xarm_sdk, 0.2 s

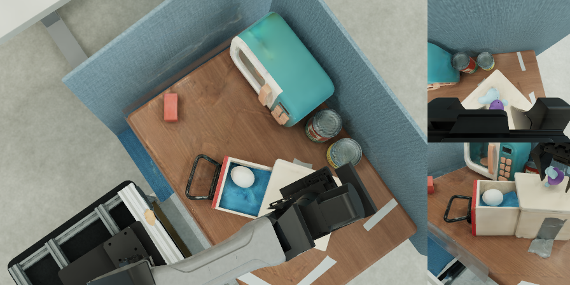R 357 -74 123, 49 -6 -87, -13 -99 -1, 58. Camera 208 28 1029, 8 12 -99, 82 -57 0
arm.set_servo_cartesian([357.0, -74.0, 122.9, -179.7, -29.5, -7.4])
arm.set_gripper_position(666)

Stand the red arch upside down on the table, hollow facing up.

arm.set_servo_cartesian([328.7, -62.3, 148.8, -179.7, -24.3, -6.1])
